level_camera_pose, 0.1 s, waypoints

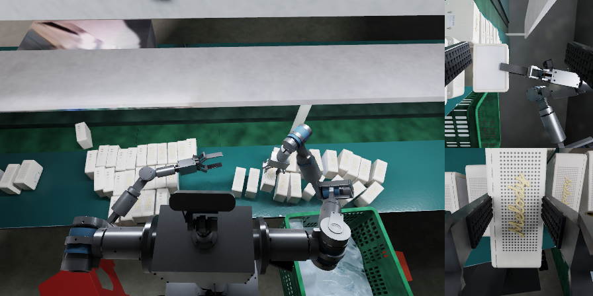R 256 1149 595, -1 98 19, 97 5 -22, 46. L 18 1106 642, 97 0 25, 0 -100 0, 92. Camera 1352, 1 84 54, 100 -2 0
R564787399499598519597505478046 L504777411597500525500400500092

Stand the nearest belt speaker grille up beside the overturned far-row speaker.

R565791398500598519598504478000 L504777410597501524501400500093
